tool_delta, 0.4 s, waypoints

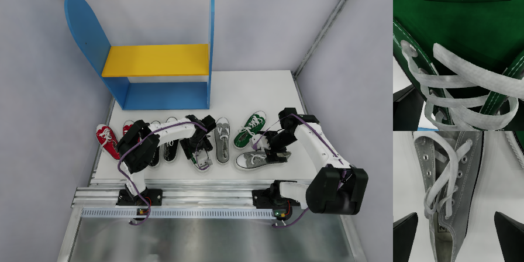R 308 773 293, -37 93 -5, -14 0 99, 86. L -36 837 363, 0 100 -2, -91 0 -40, 77. Camera 859, -2 88 47, 100 3 0

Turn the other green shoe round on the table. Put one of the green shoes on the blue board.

R524537470473504568501 L509519494490505501509
